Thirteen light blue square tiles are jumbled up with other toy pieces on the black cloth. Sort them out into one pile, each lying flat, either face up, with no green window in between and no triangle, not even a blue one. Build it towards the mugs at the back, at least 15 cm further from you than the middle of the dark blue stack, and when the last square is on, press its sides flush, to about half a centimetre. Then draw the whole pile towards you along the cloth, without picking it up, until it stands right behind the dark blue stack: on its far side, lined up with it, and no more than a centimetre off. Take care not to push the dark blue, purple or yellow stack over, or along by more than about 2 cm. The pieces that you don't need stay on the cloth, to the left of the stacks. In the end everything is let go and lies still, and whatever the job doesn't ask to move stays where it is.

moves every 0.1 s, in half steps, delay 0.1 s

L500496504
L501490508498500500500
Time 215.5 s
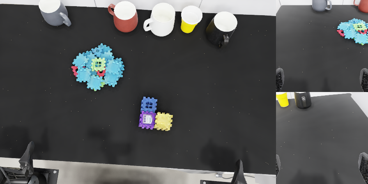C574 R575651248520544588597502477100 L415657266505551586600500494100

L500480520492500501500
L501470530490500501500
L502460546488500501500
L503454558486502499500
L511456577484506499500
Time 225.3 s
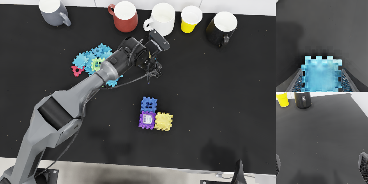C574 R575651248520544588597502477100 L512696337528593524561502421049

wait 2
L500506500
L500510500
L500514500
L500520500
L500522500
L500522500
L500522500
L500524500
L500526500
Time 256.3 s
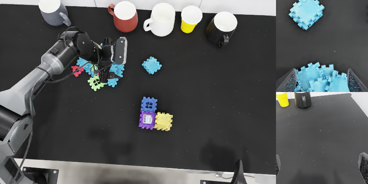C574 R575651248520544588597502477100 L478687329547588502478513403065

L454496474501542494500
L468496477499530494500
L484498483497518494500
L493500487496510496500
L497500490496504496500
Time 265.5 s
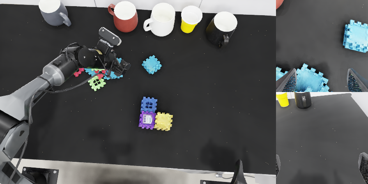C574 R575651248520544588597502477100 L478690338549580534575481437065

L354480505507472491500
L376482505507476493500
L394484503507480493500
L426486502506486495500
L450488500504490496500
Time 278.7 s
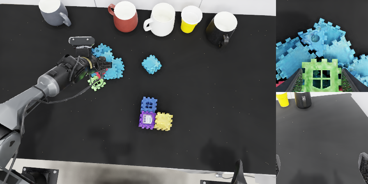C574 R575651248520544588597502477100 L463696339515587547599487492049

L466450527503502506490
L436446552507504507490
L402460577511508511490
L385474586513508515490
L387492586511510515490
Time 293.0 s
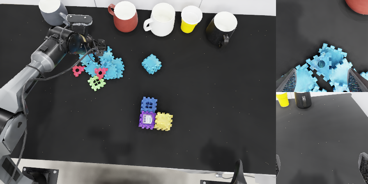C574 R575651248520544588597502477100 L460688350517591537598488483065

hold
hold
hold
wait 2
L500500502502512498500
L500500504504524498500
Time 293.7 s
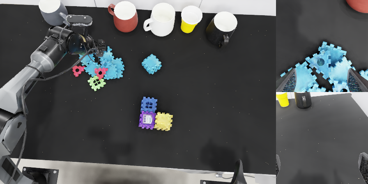C574 R575651248520544588597502477100 L460688349518592536598487483065

L501502506508542495500
L503504508512556495500
L505506510515564493500
L505506512515568493500
L505512512515568493500
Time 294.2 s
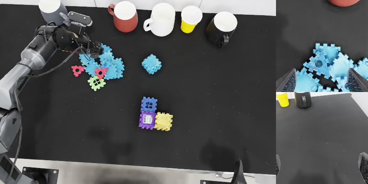C574 R575651248520544588597502477100 L460688350537588531582484446065

L505516510513568493500
L507512507513568493500
L507510505513568493500
L507510505511566493500
L506512503511566493500
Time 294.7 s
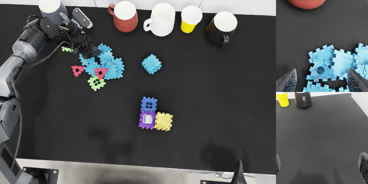C574 R575651248520544588597502477100 L461689353552583520553487416065

L506518499508554495500
L506526495506542495500
L507534493504524498500
L507540493502512498500
L507542493
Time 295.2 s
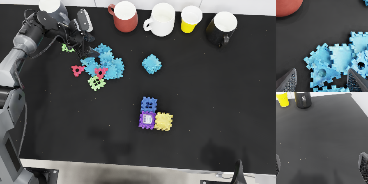C574 R575651248520544588597502477100 L461693352558581509529490405065

L505546493
L504534496
L504524498
L504514500
L504512500
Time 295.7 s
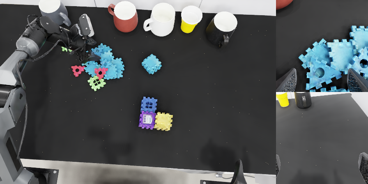C574 R575651248520544588597502477100 L462697351558581509529490405065

L504514498
L504514498
L504512498
L502508498
hold
hold
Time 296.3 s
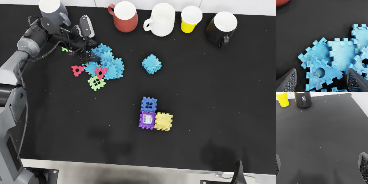C574 R575651248520544588597502477100 L462699351558581508529489405065

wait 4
L504496500
L508494501
L506494501500500500472
L504496502500500500471
L500496504500500500483
L499496506500498500489
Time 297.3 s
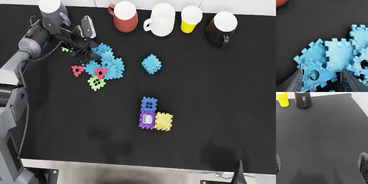C574 R575651248520544588597502477100 L463699351559581508528489405048

L499496506500498500489
L498494504500498500489
L498496504
L498496502
hold
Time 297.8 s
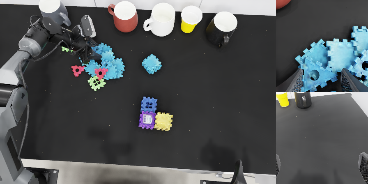C574 R575651248520544588597502477100 L463698351559581509529489405048

hold
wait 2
L500476498
L500450498
L462438483507500505490
L425432466515500509490
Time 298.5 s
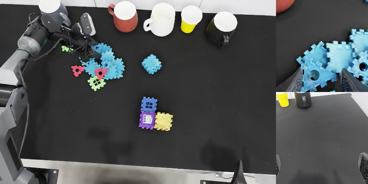C574 R575651248520544588597502477100 L463693351558581508529489405048

L381456444523500512490
L350482435527500516490
L346504435532500517490
L350512439532500517490
L396540459523500512490
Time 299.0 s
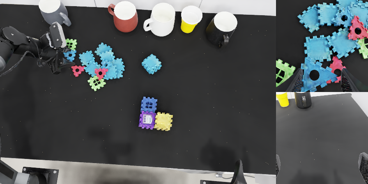C574 R575651248520544588597502477100 L432689337550584522529508405048

L438564475517500509490
L475566492510500503490
L492558497
L496536500502500500517
L498520500502500500517
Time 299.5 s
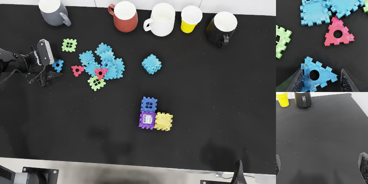C574 R575651248520544588597502477100 L427698335548583527528515405058

L498510498500498500512
L498508498
L498508496
L498508496
L498484496
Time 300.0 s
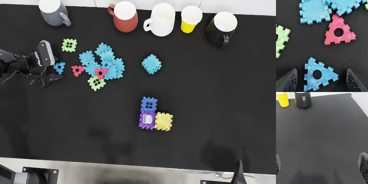C574 R575651248520544588597502477100 L427699335548583527529515405064

L498458498
L521450482492522505500
L541448468485544509500
L551466459481554512500
L552482455479554512500
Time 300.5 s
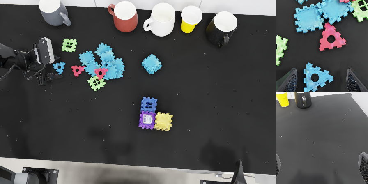C574 R575651248520544588597502477100 L433691331549586512509509401064

L537496463483542510500
L526500472487530507500
L513500483490516505500
L507498491494510505500
L504498496498506502500
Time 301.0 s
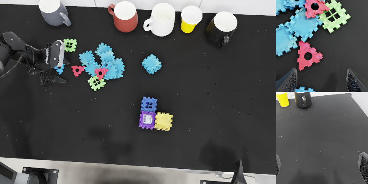C574 R575651248520544588597502477100 L437691327548588499493502400064

L502498496
L502498496
L502498496
L502498498
hold
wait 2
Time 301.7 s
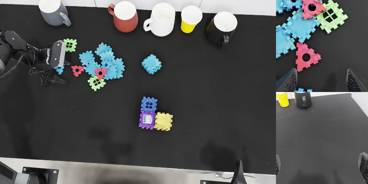C574 R575651248520544588597502477100 L437691327547588498492502400064

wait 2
L518496502500496496500
L536492503501492492500
L575484509504484482500
L606478515508478471500
L624476517509474467500
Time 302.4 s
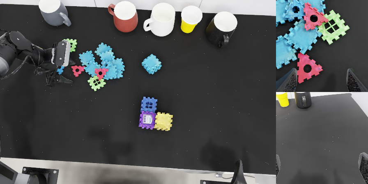C574 R575651248520544588597502477100 L446690328553585501496503400064

L628476519509472465500
L610480518507474469500
L594484518508476473500
L566486514506480481500
L545490512505484486500
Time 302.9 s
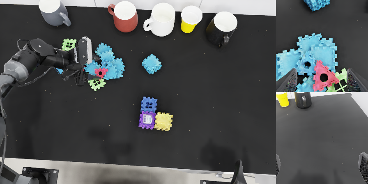C574 R575651248520544588597502477100 L470687330567573513511508401064

L523494508503488492500
L508496505502492496500
L502498504
L500496504
L500496504
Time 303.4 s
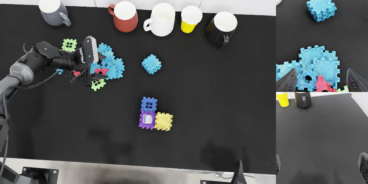C574 R575651248520544588597502477100 L472687331568571516514508401064

L500496504
L500496502
hold
hold
hold
hold
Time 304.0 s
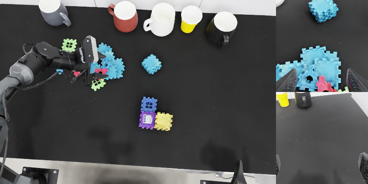C574 R575651248520544588597502477100 L472686331568571517515509402064

hold
L486502497507504507500
L471502492512506517500
L455504488518510526500
L445506487523512534500
L451508488519512530500
L459506494514510525500
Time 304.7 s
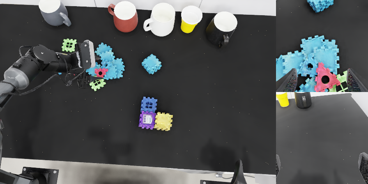C574 R575651248520544588597502477100 L465686329559578521508520402064

L474506496509506515500
L484504499505504510500
L490504501
L494504503
L494502503
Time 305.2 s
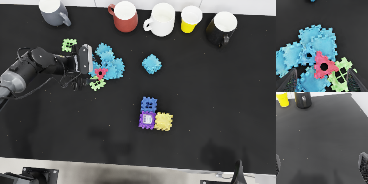C574 R575651248520544588597502477100 L462686328555581522504523403064

L494502503
L496502502
hold
hold
hold
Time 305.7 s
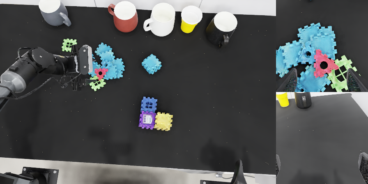C574 R575651248520544588597502477100 L462687328554581522503524403064

hold
L500502502498488498500
L500502502496476496500
L502506500490458495500
L506510495485448491500
L506512495483440489500
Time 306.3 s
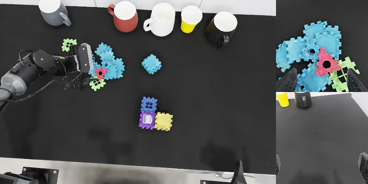C574 R575651248520544588597502477100 L462687329551581529522520404064

L506512495483436491500
L504510496481436492500
L504510496483436491500
L502512496483436491500
L502512496483438491500
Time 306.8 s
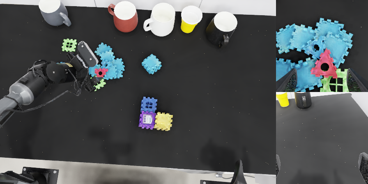C574 R575651248520544588597502477100 L463689328540583539562508422064

L502516498487448493500
L502520500489458493500
L504530504494474497500
L506540503496488498500
L506544503
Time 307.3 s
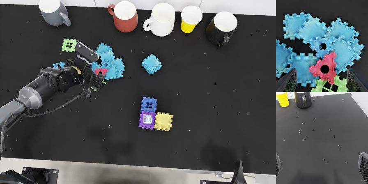C574 R575651248520544588597502477100 L463693329531584544581501441064

L506542503
L506530499
L504518498
L504512496
L503510494
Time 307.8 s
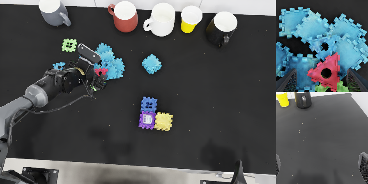C574 R575651248520544588597502477100 L464697330531584544581501441064

L501510494
L501510494
L502508496
L502506498
hold
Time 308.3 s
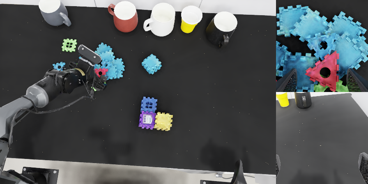C574 R575651248520544588597502477100 L464698330531585544581501441064

hold
hold
L500500498500500500470
L500500498500500500470
L500502498500500500481
L500502498498500500489
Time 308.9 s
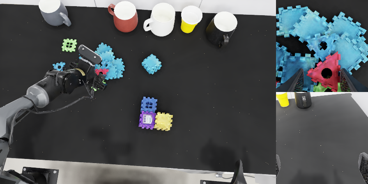C574 R575651248520544588597502477100 L464698330531584544581501441046

L500500498498500500489
L500500498500500500489
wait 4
L500480498
L500456498
L476438480494500505490
L455422470491500509490
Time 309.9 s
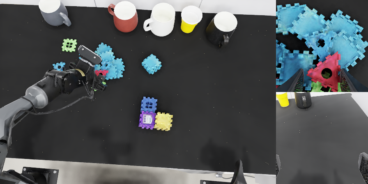C574 R575651248520544588597502477100 L464695327531586541581500441046

L419440445483502518490
L391462425476502522490
L393502425478502522490
L408536432480502520490
L442556461489502513490
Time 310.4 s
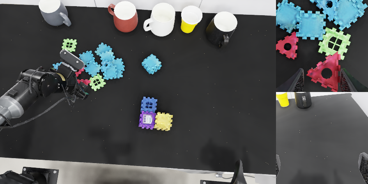C574 R575651248520544588597502477100 L447690313520594527580500440046

L466562483497502508490
L484550503
L491542511
L495522512504500500517
L497508512504498500517
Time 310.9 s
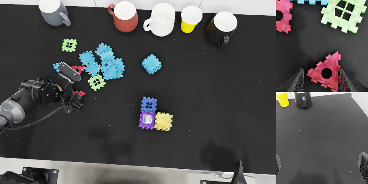C574 R575651248520544588597502477100 L443700310517595524579501438049

L497504510502498500512
L495502507
L495502507
L497502506
L497476506
L497450508
L522430544511500493500
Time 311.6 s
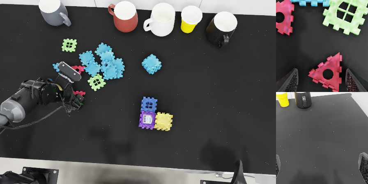C574 R575651248520544588597502477100 L443699311518595524579501439061

L547418580523502484500
L561434603530504481500
L567456605528504479500
L556476583523504482500
L546480562519504486500
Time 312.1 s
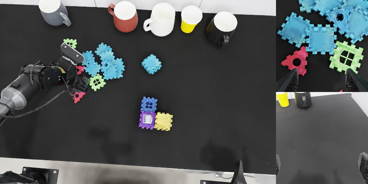C574 R575651248520544588597502477100 L453690328528588538579501438061

L529482536513502491500
L518482521510502495500
L511484511506502497500
L509484509
L509484507
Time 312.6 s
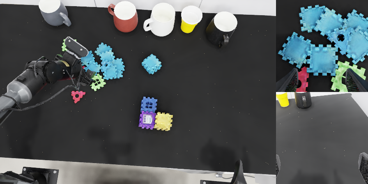C574 R575651248520544588597502477100 L455690331530587540579501438061

L509484507
L508488503
L506490501
L502494500
L500494502
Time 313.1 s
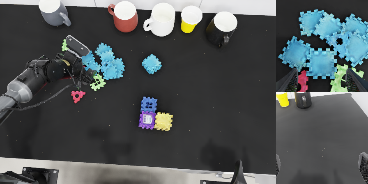C574 R575651248520544588597502477100 L456689332531586541578502438061

L500494500
L500496500
hold
hold
hold
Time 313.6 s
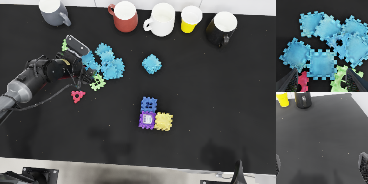C574 R575651248520544588597502477100 L456688332531586541578502438061

L507518507502500500500
L513534515504500500500
L514548517
L509558513504500500500
L505556506
L500550502
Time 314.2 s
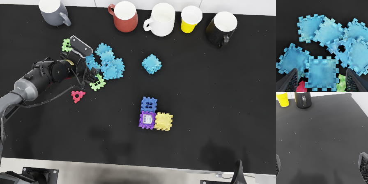C574 R575651248520544588597502477100 L458694335532584544578503438061

L500534500
L498524498
L498516496
L498516496
L497516494
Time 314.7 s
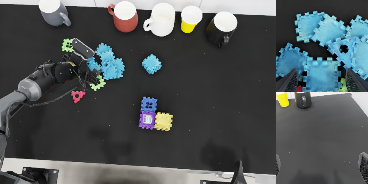C574 R575651248520544588597502477100 L458697336532583545578503438061

L497516494
L498514496
L498508498
hold
hold
